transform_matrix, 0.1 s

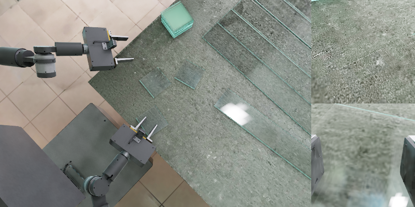R 431 -110 20, 87 13 -48, 15 -99 0, 46. L 582 161 88, 74 -46 -48, -52 -85 1, 85. Base. Head 0 48. Camera 412 -165 885, 11 11 -99, 70 -72 0
right matrix: 0.475 0.145 0.868 0.431 0.069 -0.989 0.128 -0.110 0.877 -0.001 -0.480 0.020; gripper: 0.046
left matrix: 0.412 -0.525 0.745 0.582 -0.249 -0.851 -0.462 0.161 0.876 0.005 -0.482 0.088; gripper: 0.085
base: 0.000 0.000 0.000
head: 0.000 0.836

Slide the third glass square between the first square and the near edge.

right matrix: 0.483 0.154 0.862 0.430 0.073 -0.988 0.136 -0.096 0.873 -0.003 -0.488 0.020
left matrix: 0.413 -0.524 0.745 0.582 -0.249 -0.852 -0.461 0.161 0.876 0.005 -0.483 0.088; gripper: 0.084
head: 0.000 0.833
